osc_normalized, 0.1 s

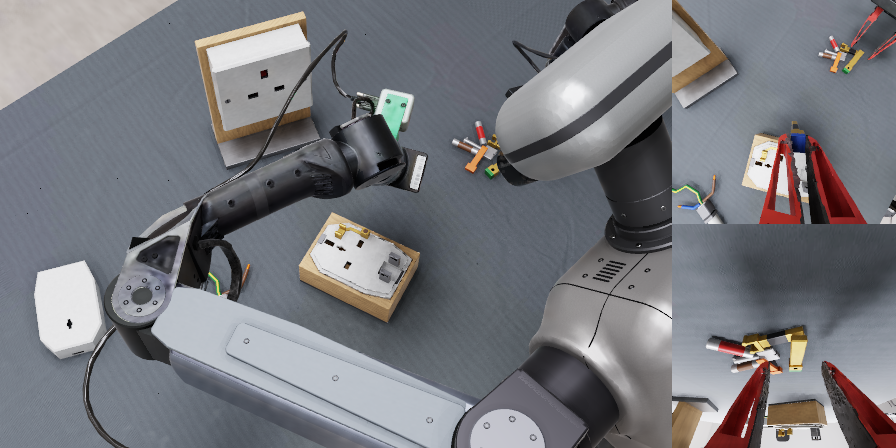R 334 -256 35, 5 40 -91, -99 13 1, 42. L 375 -2 195, 25 -44 -86, -86 -50 0, 12. Camera -28 461 1132, 36 -33 -87, -68 -73 0

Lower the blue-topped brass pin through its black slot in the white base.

[0.000, 0.003, -0.002, 0.000, 0.000, 0.000, 0.16, 0.000, 0.000, 0.000, 0.000, 0.000, 0.000, 1.00]
